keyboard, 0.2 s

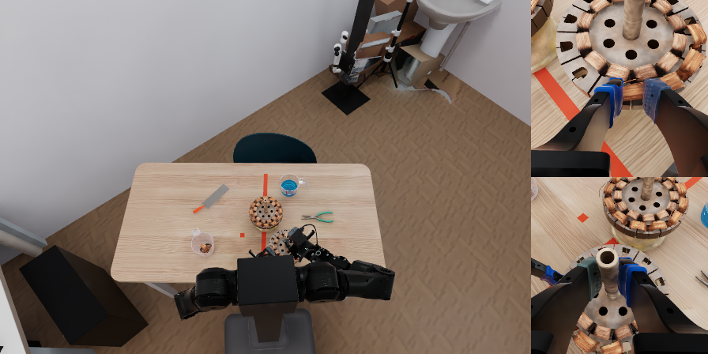R 55 1197 384, -58 57 57, 70 0 71, 14. L 9 1271 334, 57 56 59, 72 0 -69, 18. Camera 1370, -2 88 48, 100 2 0

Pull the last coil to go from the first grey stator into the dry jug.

R> x14 L> d1 r9 x18
